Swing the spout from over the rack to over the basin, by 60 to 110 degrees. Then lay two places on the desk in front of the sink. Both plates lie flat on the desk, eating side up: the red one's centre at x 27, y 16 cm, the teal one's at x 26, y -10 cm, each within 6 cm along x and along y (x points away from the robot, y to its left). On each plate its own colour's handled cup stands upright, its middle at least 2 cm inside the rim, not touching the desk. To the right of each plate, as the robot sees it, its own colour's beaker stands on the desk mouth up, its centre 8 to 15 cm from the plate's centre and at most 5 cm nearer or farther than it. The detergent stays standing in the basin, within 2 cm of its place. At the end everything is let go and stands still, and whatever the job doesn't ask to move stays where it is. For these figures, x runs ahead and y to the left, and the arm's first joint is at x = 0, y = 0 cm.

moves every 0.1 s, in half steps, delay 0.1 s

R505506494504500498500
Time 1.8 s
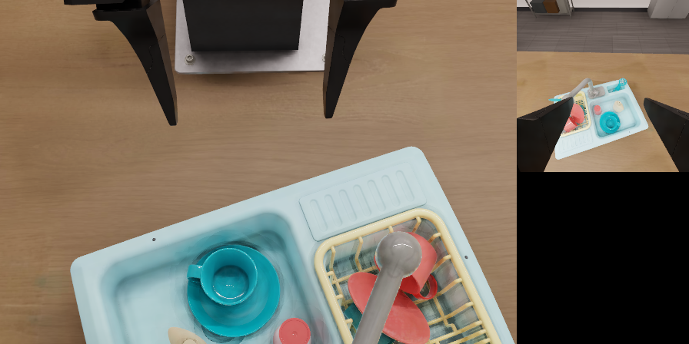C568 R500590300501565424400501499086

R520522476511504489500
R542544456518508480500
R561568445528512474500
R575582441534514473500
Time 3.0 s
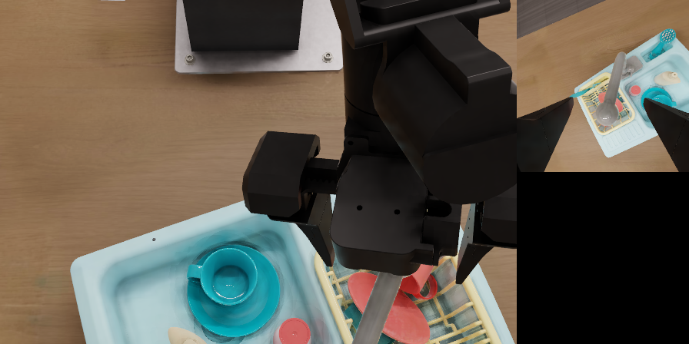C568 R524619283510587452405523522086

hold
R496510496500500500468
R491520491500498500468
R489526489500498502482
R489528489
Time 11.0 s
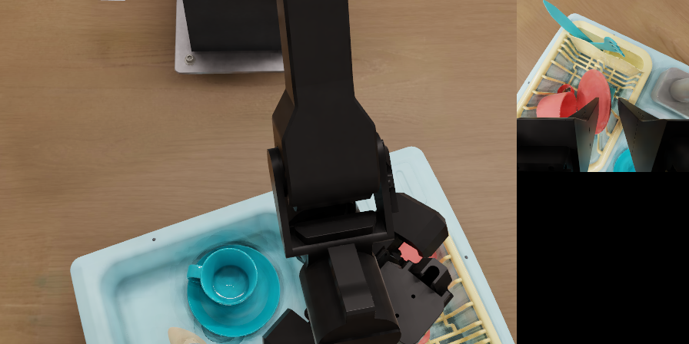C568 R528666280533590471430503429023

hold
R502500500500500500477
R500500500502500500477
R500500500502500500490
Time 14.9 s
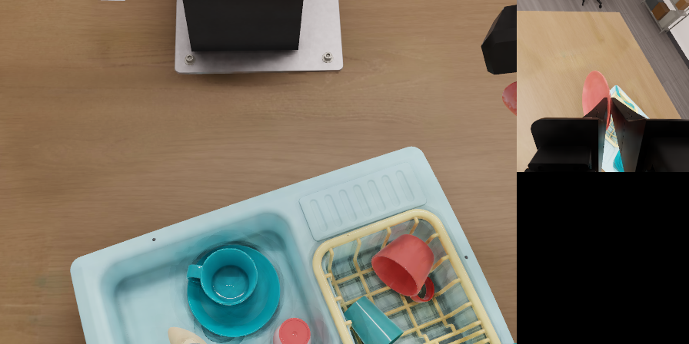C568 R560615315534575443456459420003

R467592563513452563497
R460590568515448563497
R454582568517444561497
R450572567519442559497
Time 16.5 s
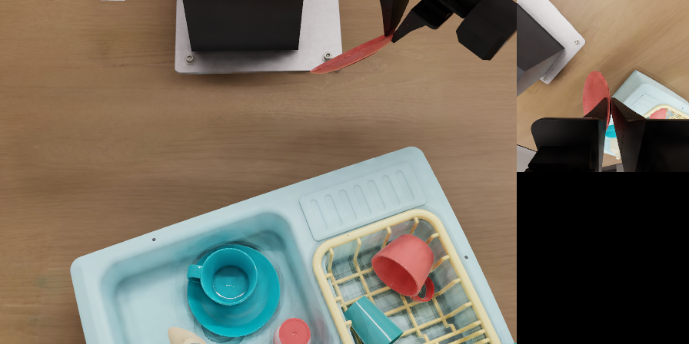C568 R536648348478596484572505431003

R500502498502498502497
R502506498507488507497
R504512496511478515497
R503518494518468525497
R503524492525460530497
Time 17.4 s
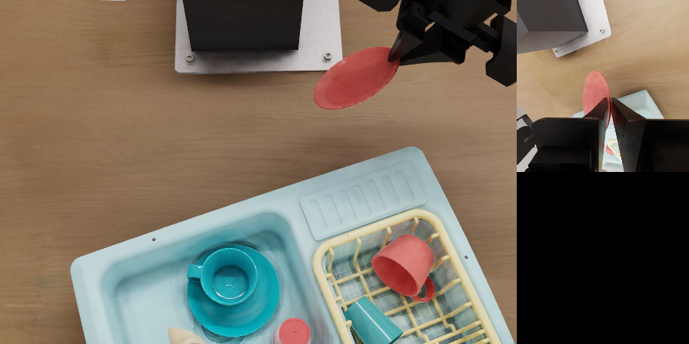C568 R537656346454589497586543472003

R501544494545450532497
R499542494545456530497
R498540496540462527497
R496534498536468521497
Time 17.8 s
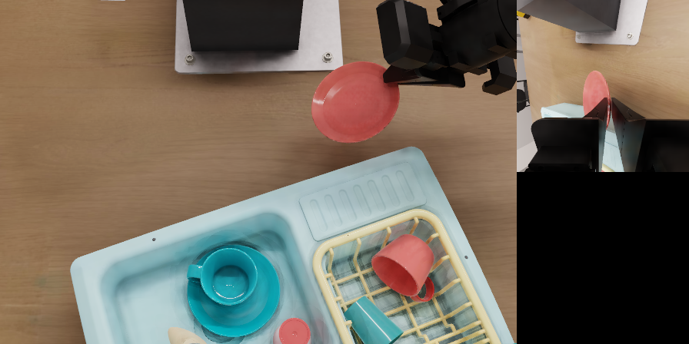C568 R537664345436577504576563516003

R496526498527476516497
R498516498517486511497
R500506500508494505497
hold
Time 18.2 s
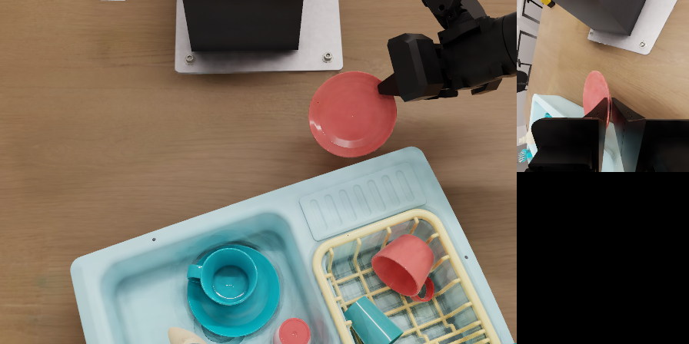C568 R536669344428569507567565536003

hold
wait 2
R502512498500500500497
R505524494498498500497
R507528491
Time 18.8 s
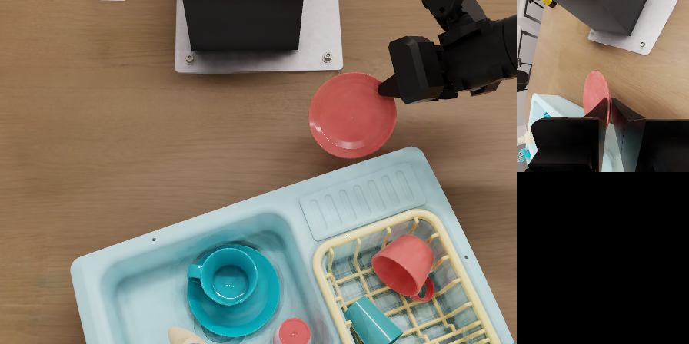C568 R536670344428569507566565537003

R507528491498498502497
R507528491
R507528491498498502497
R507520493
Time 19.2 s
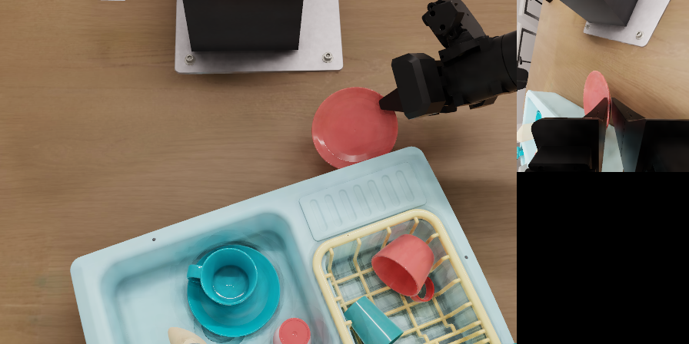C568 R538676343427568505565566537003

R505520494
R507524491
R507528489
R507528491
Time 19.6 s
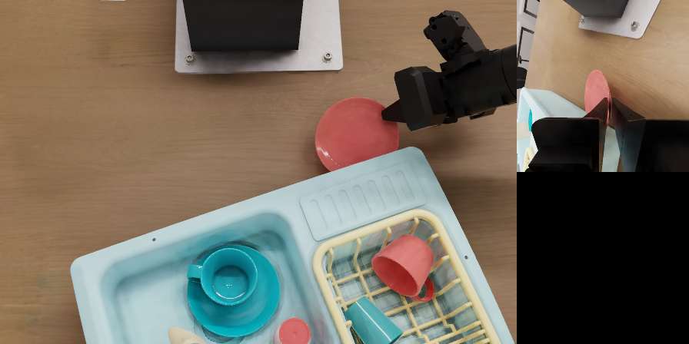C568 R539681342427568505564567538002

R507526489
R509528489
R505518494
R504510496
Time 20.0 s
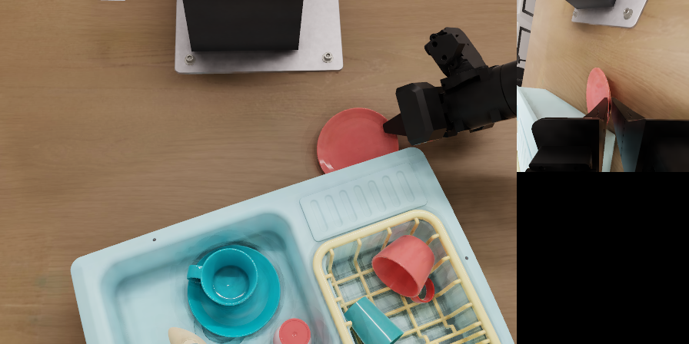C568 R540686340427568505565567537002

R504508496
R502506496
R502504498
R500500498498498500517
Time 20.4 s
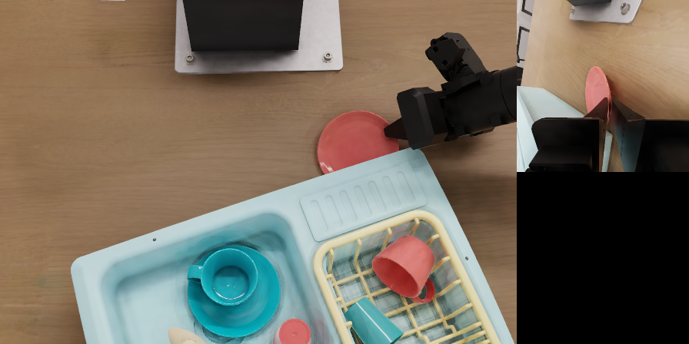C568 R541687340427568505564567537002

R500500498498498500517
R500500498498500500515
hold
hold
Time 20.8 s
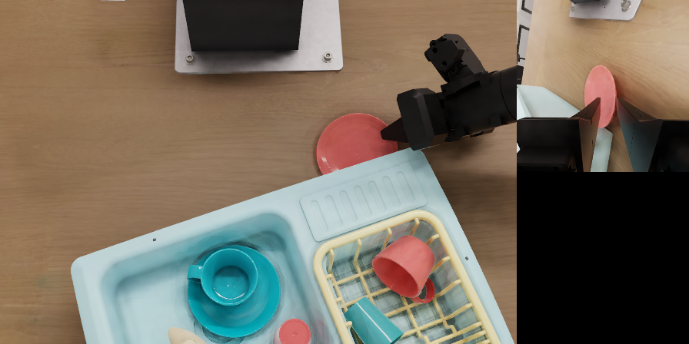C568 R541688339427568504564567537019

hold
hold
R498464504500502498500
R495426506498504498500
R484408519492518497500
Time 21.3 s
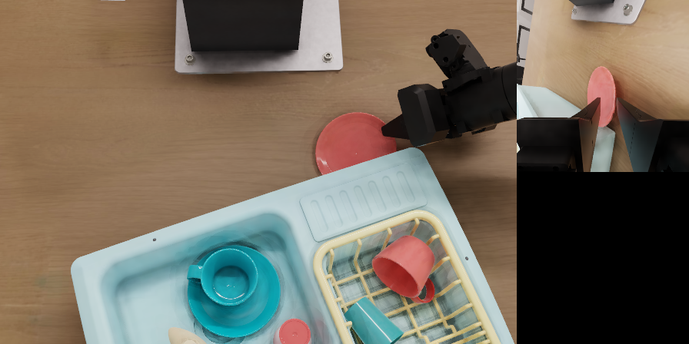C568 R541683339427569504565567537019

R475408530488530495500
R471410535487536493514
R473408534487536493514
R473408534485534493505
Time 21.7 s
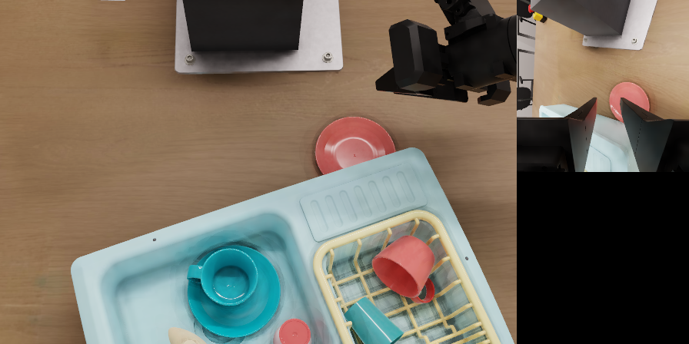C568 R537664345431572512573566518031

R473408534485534493500
R482446522492522497500
R493484507498508498500
hold
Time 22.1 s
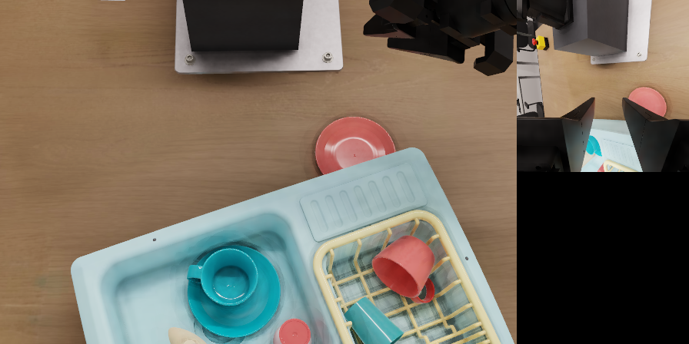C568 R533650350437575519576565498033

hold
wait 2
R502500500500504500500
R506502496496510498500
R509506489492520497500
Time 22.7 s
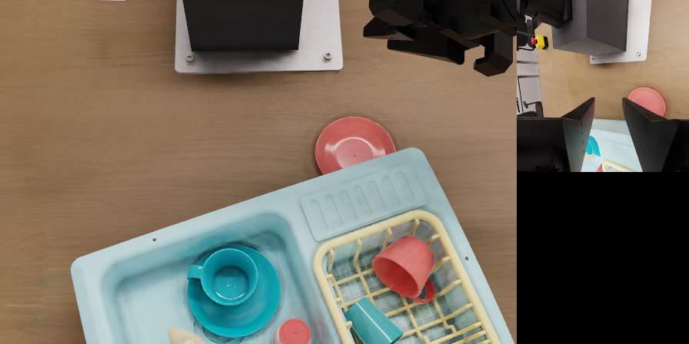C568 R533650349437575519577564498033

R515510483488532495500
R518512476486544495500
R522514470483552493500
R523516462483560493500
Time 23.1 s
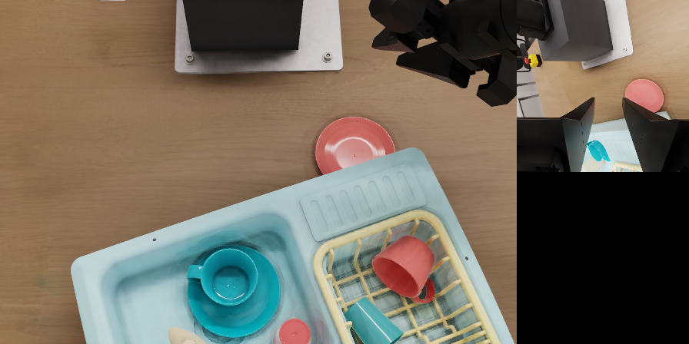C568 R536653346445579526575561474033

R524516456481566494500
R524518450482572496500
R523518442482576496500
R521518436484580495500
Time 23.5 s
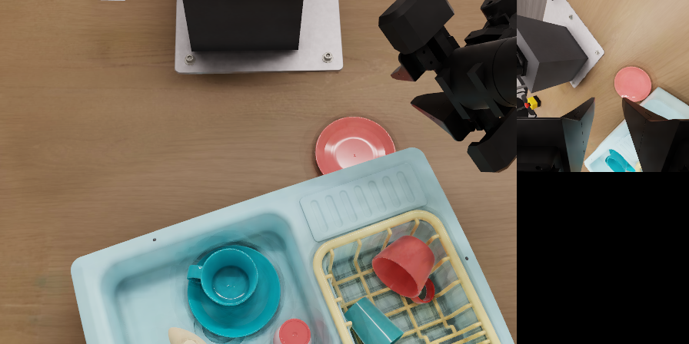C568 R540656337462585538555553436033

R516516432486582497500
R512514429490584497500
R508512425492584497500
R503512421494582499500
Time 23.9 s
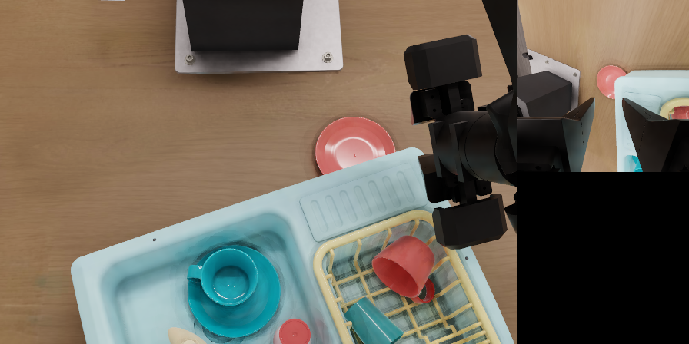C568 R543660323487589544511545411033

R497512424496578498500
R494508426498574498500
R488506431500570496500
R484504435502564496500
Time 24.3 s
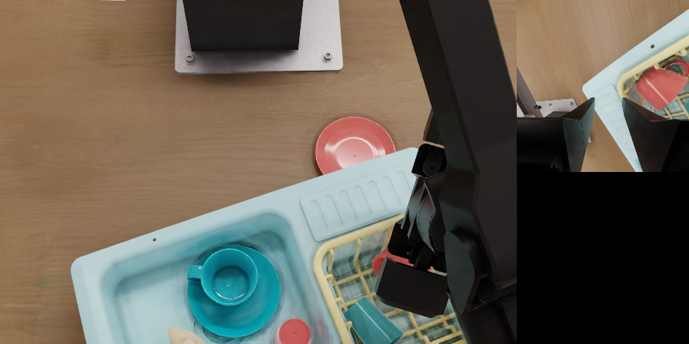C568 R542662308511590542464543417033

R485504441502556496500
R486504449504548498500
R488502459504538498500
R489500471502528498500
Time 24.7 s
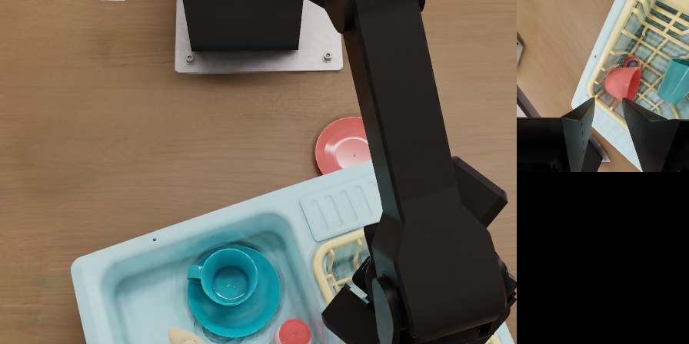C568 R539663297527589535437544437033

R492502483502516498500
R497500492500506500500
hold
hold
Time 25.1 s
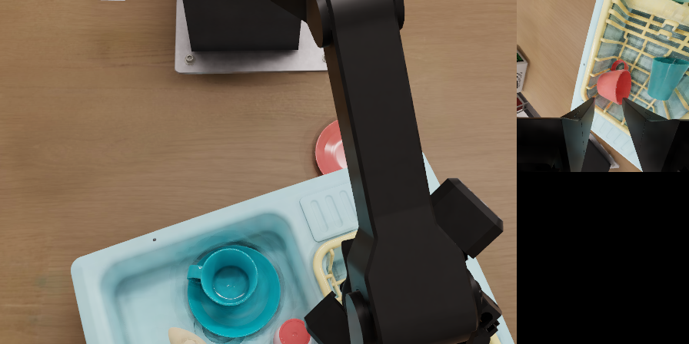C568 R538663294531589534431545443033

hold
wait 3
R502512502498496498500
R504524504496492498500
R504530506494492501500
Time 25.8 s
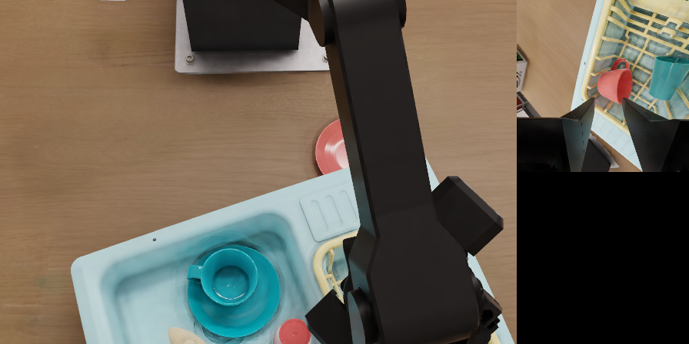C568 R538664295531589534432545442033

R507530507494492501500
R505526508494492501500
R504518506496494500500
R506514505
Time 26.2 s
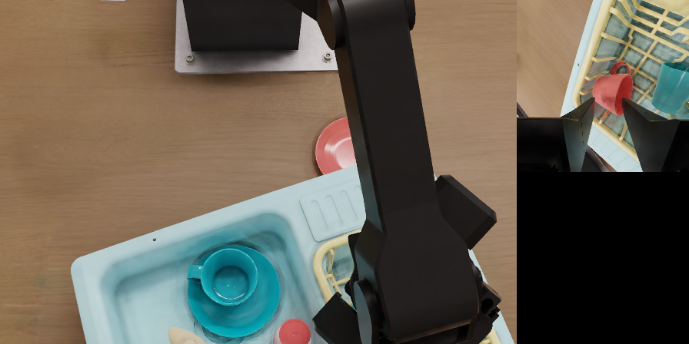C568 R539670296529590531435543437033

R504506504
R502504502
R500500500500500500467
R500500500500500500467
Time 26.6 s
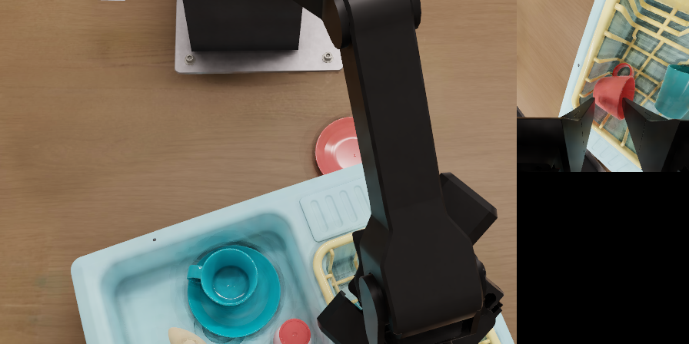C568 R540671297529591531436542436025

R500500500500500500481
R498504500500500500492
hold
hold
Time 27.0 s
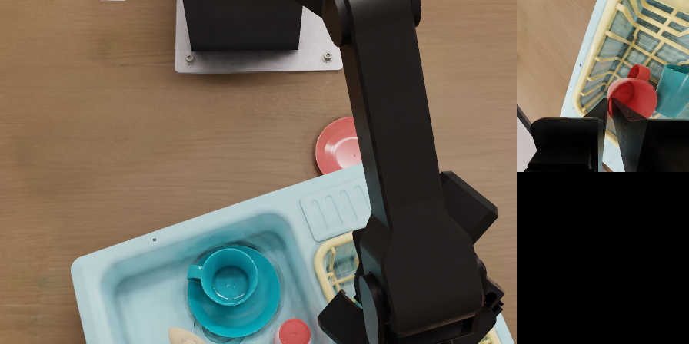C568 R540671297529590531436543436003

hold
R502496504
R504494506
R507492507
R509488507
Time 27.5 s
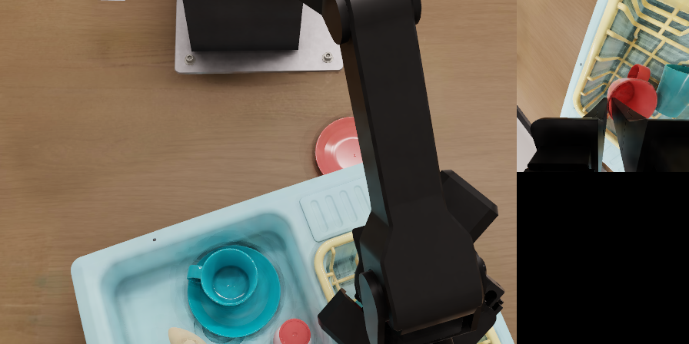C568 R540671297529591531436542436003

R509484507
R509482507
R515458513
R518436519
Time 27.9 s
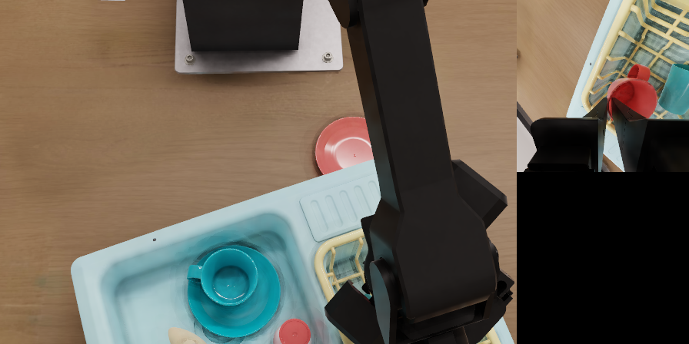C568 R542667299529591531436542436003

R514414519
R509402515
R505402536492500495496
R505410558485500491496
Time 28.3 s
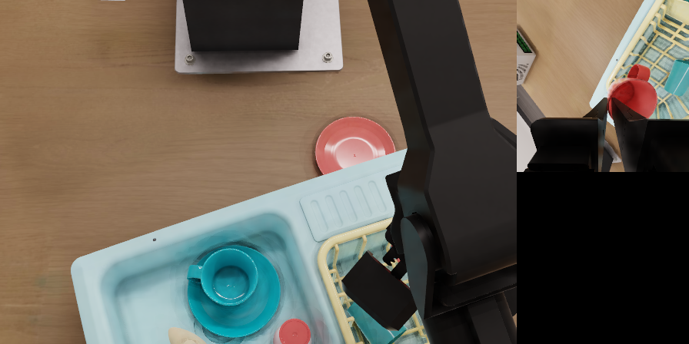C568 R544651303529591530436542436003

R508418568483500491496
R508420570483500491496
R504450542490500495496
R501482514
